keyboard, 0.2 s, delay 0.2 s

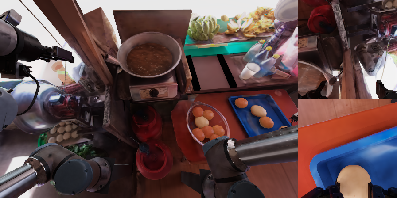R 787 813 176, 2 99 17, -99 -1 16, 45. L -334 329 341, 4 87 49, -99 -1 10, 87. Camera 843, -4 89 46, 100 5 0

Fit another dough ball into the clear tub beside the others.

R> a3 r30 q1
